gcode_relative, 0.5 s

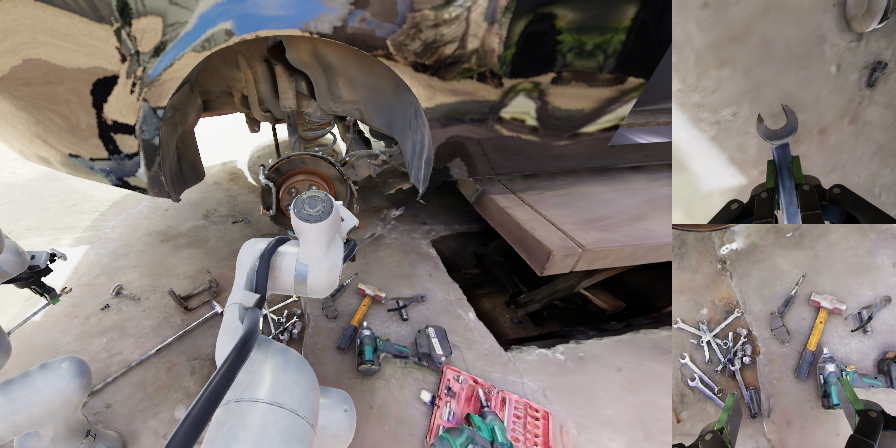R 347 -328 392, 49 -2 -87, 2 -100 4, 88. L 441 657 91, 9 -2 -100, -32 -95 -1, 16. Camera -244 -368 980, 79 2 -61, 2 -100 0

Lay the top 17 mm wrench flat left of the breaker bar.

T2 G91 G1 X18.8 Y92.8 Z-30.8 A0.0 B0.0 C0.0 S0.0
